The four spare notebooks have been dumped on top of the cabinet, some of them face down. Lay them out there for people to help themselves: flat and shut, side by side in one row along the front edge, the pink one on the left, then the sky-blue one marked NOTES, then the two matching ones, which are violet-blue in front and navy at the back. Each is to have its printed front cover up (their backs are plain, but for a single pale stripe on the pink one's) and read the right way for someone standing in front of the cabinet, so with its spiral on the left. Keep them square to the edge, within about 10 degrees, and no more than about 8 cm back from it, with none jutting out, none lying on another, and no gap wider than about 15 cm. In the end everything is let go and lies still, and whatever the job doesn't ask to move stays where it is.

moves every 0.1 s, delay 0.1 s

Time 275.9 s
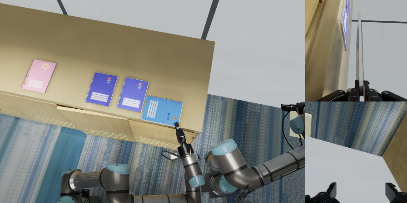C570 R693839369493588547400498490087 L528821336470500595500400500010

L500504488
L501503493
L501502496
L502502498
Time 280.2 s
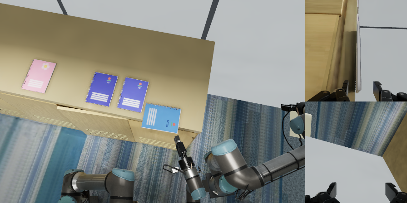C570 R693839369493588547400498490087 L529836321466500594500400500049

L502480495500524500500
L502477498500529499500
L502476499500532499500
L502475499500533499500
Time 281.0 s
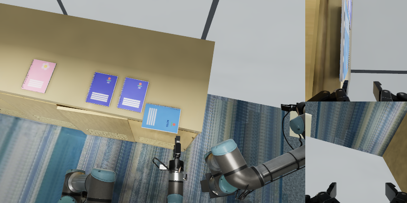C570 R693839369493588547400498490087 L531825320511500599501400500049

L499492499500510499500
L499496500500505499500
L499497501
L499498501
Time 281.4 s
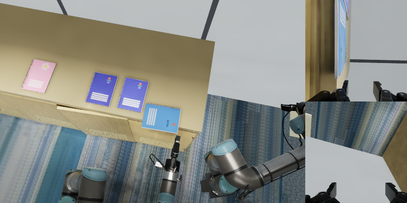C570 R693839369493588547400498490087 L531823319522500597500400500049

L499498501
L499499501
L499499501
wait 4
L497498504
L488495514500503500500
L474491526500507500500
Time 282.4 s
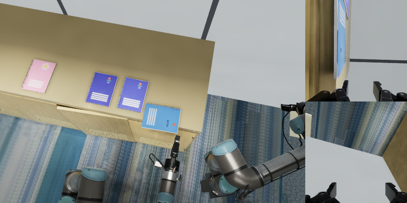C570 R693839369493588547400498490087 L530823320523500597500400500049

L456488538499512500500
L437487546499517500500
L419489547499520500500
L404494542500522500500
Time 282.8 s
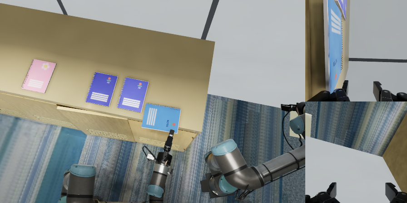C570 R693839369493588547400498490087 L521820328531500595500400500049

L395501532500523500500
L392508519500523500500
L397514507500522500500
L410516498500519500500
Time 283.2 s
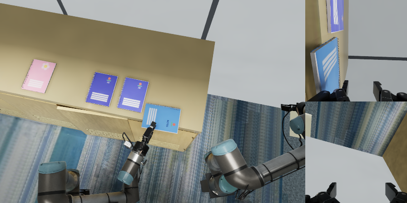C570 R693839369493588547400498490087 L497819337549500587500400500049

L431515494500514500500
L455511493500509500500
L474508495500505500500
L487505497
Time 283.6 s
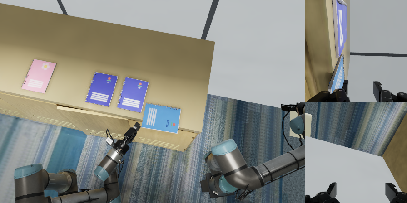C570 R693839369493588547400498490087 L479822336560500580500400500049

L494503499
L497502499
L499501500
hold
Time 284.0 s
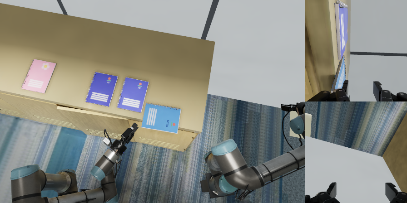C570 R693839369493588547400498490087 L476823335561500579500400500049

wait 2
L502506500500508501500
L504511500500516501500
L505516499500524500500
L505519499500529500500
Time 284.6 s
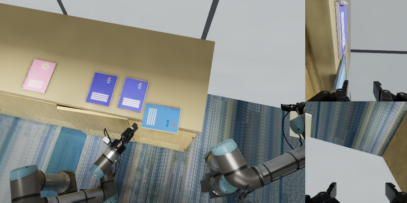C570 R693839369493588547400498490087 L477824335565500576500400500049

L505521498500532500500
L504522498500533500500
L504523498500534500500
L504522498500534500500
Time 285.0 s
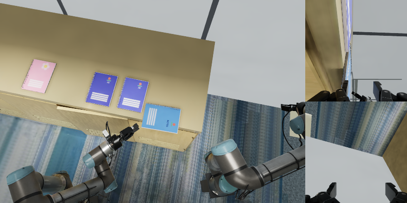C570 R693839369493588547400498490087 L478829335582500557500400500049

L507520500500526500500
L510519502500517500500
L510514503500510500500
L514511504500505500500
